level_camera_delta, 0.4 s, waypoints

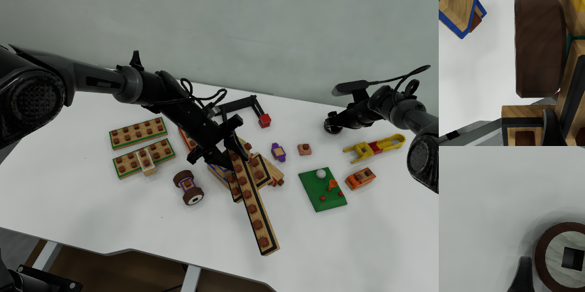R 348 605 507, -9 86 50, 98 -1 18, 66. L 38 496 310, 70 65 -29, 71 -66 25, 31. Camera 643, 0 82 57, 100 0 0

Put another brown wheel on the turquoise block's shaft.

R495519509499499501501 L500500500500500500469
